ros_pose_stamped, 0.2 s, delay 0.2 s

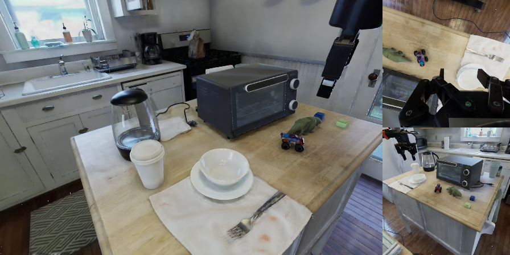R 429 5 264, 11 -1 -99, -23 97 -4, 71. Camera 292 458 404, 70 -52 -48, -62 -78 -6
pose: {position: {x: 0.4286, y: 0.0048, z: 0.2641}, orientation: {x: -0.115, y: 0.992, z: -0.012, w: 0.056}}
gripper: {position: 0.0712}

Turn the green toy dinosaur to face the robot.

pose: {position: {x: 0.4692, y: -0.0926, z: 0.2002}, orientation: {x: -0.291, y: 0.954, z: 0.009, w: 0.071}}
gripper: {position: 0.0719}
